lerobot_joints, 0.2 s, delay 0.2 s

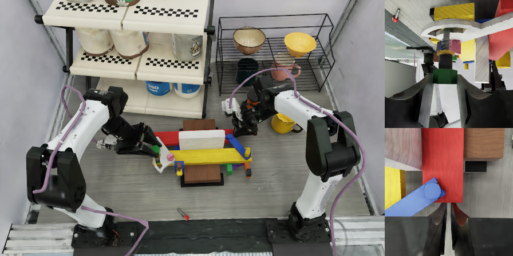R joints 13 103 72 -48 -42 -73, 324 -130 85, -1 70 -72, 100 2 -1, 5. L joints -11 88 70 -76 31 -87, 222 144 164, -16 -50 -85, 97 -23 -6, 32. Camera -193 21 953, 53 0 -85, -2 -100 -1
{"right_j1.pos": 13.5, "right_j2.pos": 103.2, "right_j3.pos": 72.5, "right_j4.pos": -48.2, "right_j5.pos": -42.0, "right_j6.pos": -72.7, "right_grip.pos": 5, "left_j1.pos": -11.0, "left_j2.pos": 88.4, "left_j3.pos": 70.2, "left_j4.pos": -76.4, "left_j5.pos": 30.8, "left_j6.pos": -86.7, "left_grip.pos": 31}

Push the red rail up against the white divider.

{"right_j1.pos": 13.5, "right_j2.pos": 103.3, "right_j3.pos": 72.5, "right_j4.pos": -48.2, "right_j5.pos": -42.0, "right_j6.pos": -72.7, "right_grip.pos": 5, "left_j1.pos": -10.5, "left_j2.pos": 88.7, "left_j3.pos": 68.1, "left_j4.pos": -73.5, "left_j5.pos": 31.2, "left_j6.pos": -86.1, "left_grip.pos": 0}
